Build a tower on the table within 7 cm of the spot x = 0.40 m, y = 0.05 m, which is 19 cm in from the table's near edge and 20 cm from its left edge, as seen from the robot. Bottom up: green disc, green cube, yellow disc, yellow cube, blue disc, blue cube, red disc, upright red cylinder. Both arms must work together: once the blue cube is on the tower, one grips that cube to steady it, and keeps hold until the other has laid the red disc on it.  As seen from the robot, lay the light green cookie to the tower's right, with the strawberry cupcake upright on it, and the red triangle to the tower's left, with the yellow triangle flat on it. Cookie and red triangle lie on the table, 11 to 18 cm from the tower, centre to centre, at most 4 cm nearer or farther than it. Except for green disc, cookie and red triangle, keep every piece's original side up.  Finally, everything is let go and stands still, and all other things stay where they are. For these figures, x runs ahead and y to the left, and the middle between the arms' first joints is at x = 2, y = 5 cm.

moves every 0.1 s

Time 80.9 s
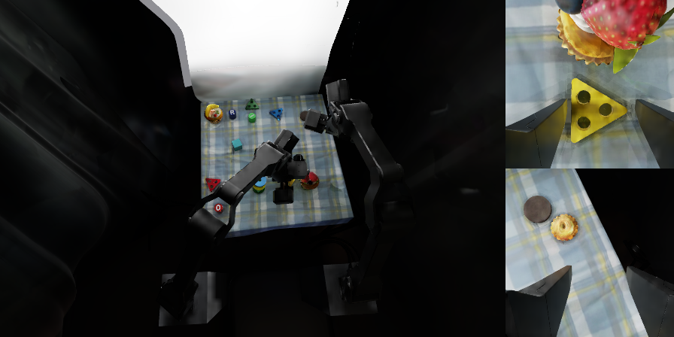C569 R563697361513591540594501466047 L530720323541591500497501400053

L500502500500500500495
L500500500500500500490
L500501500500500500490
L500500500500500500490
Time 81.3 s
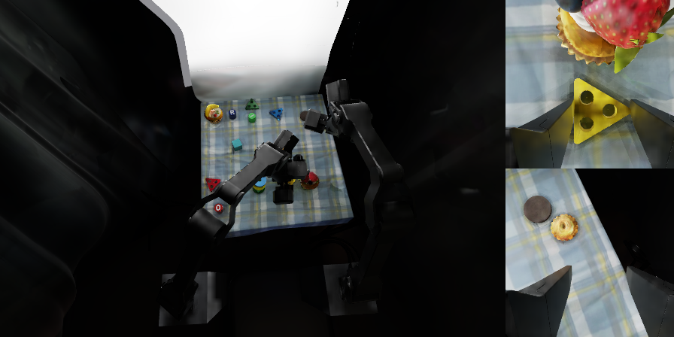C569 R563697361513591540594501466047 L530720323541591500497502400045

L499500500500500500495
L500500500500500500495
L499498500500500500495
L498495501500500500505
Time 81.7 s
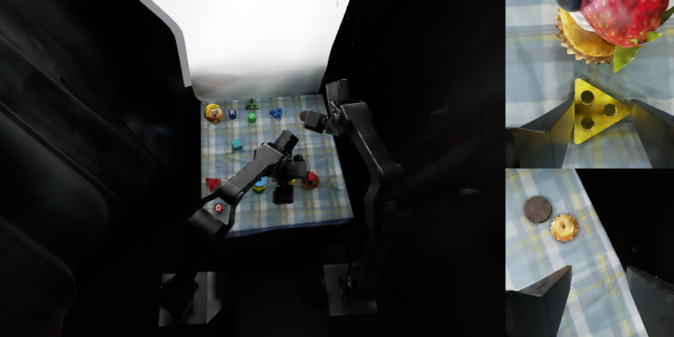C569 R563697361513591540594501466047 L530720323541591500497501400044

L498491500
L498489500
L499487500
L500485500
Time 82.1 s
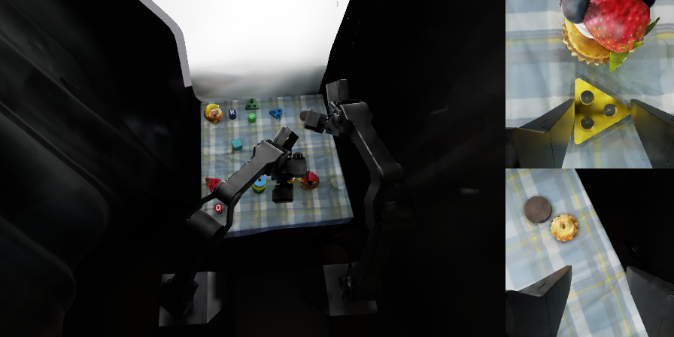C569 R563696361513591540594501466047 L529715323540591500497501400044

L500483500
L500484500
L500485500
L500485500
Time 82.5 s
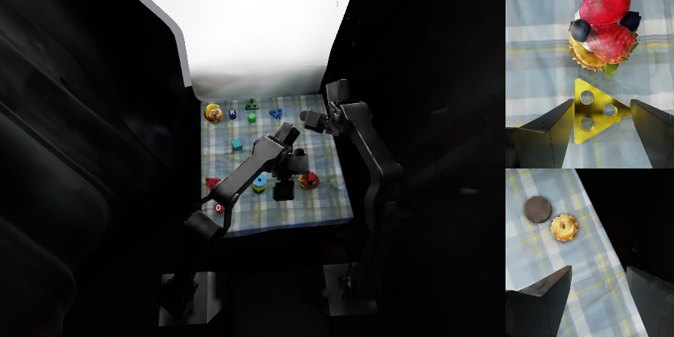C569 R563696361513591540594501466047 L529709323540591500497501400044

L500484500
L500490500
L500491499
L500487499
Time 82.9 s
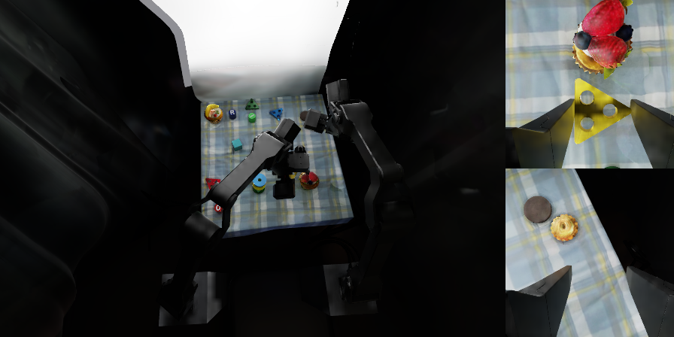C569 R563697361513591540594501466047 L529705323540591500497501400044

L500484500
L500484500
L500484500
L499484500
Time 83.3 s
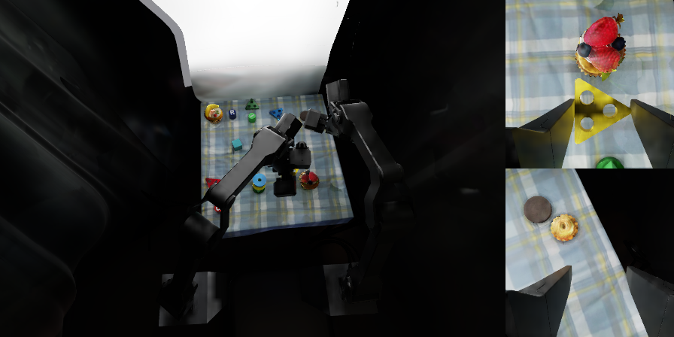C569 R563697361513591540594501466047 L529698323540591500497501400044

L499484500
L500490500
L500496500
hold
